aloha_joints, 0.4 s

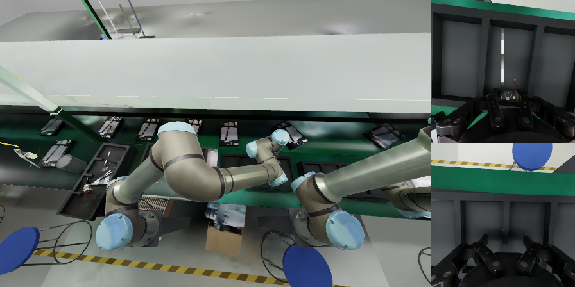R joints 17 -66 136 -160 -91 -69, 245 -760 56, -1 1 -100, 6 100 1, 88. L joints 18 -37 71 -125 -90 -72, 367 -274 74, 0 0 -100, -2 100 0, 49. Camera 43 9 916, 49 4 -87, -1 -100 -5
[0.321, -0.647, 1.244, -2.184, -1.574, -1.256, 0.55, 0.295, -1.147, 2.367, -2.800, -1.580, -1.207, 1.00]

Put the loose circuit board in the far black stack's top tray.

[0.322, -0.652, 1.247, -2.184, -1.574, -1.255, 0.08, 0.293, -1.138, 2.370, -2.813, -1.576, -1.209, 0.51]
